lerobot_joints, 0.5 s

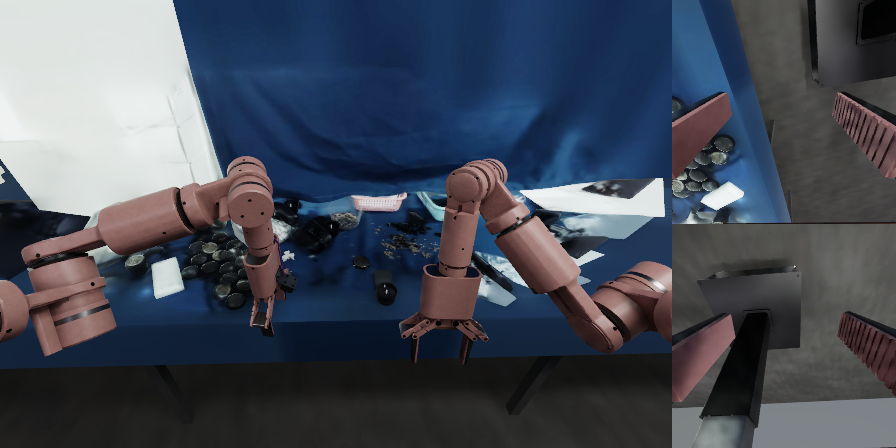R joints -39 86 74 -80 40 133 49, 370 -190 198, -25 1 -97, -7 -100 0, 81. L joints -151 -97 147 -70 -50 100 24, 473 120 200, 1 0 -100, -99 17 -1, 81. Torso joints 135. Base. Camera 54 -1 750, 80 -1 -60, -2 -100 -1
{"right_j1.pos": -39.3, "right_j2.pos": 86.0, "right_j3.pos": 74.3, "right_j4.pos": -79.7, "right_j5.pos": 40.4, "right_j6.pos": 132.6, "right_j7.pos": 49.2, "right_grip.pos": 100, "left_j1.pos": -151.2, "left_j2.pos": -97.0, "left_j3.pos": 147.0, "left_j4.pos": -70.3, "left_j5.pos": -50.4, "left_j6.pos": 100.5, "left_j7.pos": 24.1, "left_grip.pos": 100, "t1.pos": 135.1, "forward.pos": 0.0, "left.pos": 0.0, "turn_left.pos": 0.0}

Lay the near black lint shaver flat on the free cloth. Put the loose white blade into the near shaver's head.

{"right_j1.pos": -39.3, "right_j2.pos": 86.0, "right_j3.pos": 74.3, "right_j4.pos": -79.7, "right_j5.pos": 40.4, "right_j6.pos": 132.6, "right_j7.pos": 49.2, "right_grip.pos": 100, "left_j1.pos": -151.2, "left_j2.pos": -97.0, "left_j3.pos": 147.0, "left_j4.pos": -70.3, "left_j5.pos": -50.4, "left_j6.pos": 100.5, "left_j7.pos": 24.1, "left_grip.pos": 100, "t1.pos": 135.1, "forward.pos": 24.5, "left.pos": 1.9, "turn_left.pos": 0.1}
